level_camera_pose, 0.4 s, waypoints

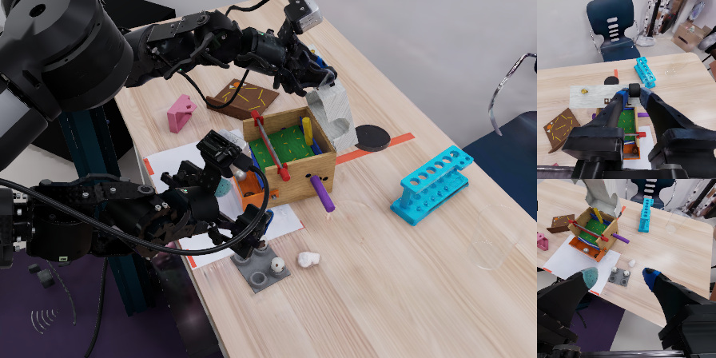R -28 553 479, 53 58 62, 76 0 -65, 69. L 93 509 705, 84 49 25, 28 0 -96, 16. Camera 771, 0 73 69, 100 0 0
R493638370553558562576500435069 L523627426584549525528500404016

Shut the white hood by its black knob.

R493638370553558562576500435070 L499641418567571520529499404010
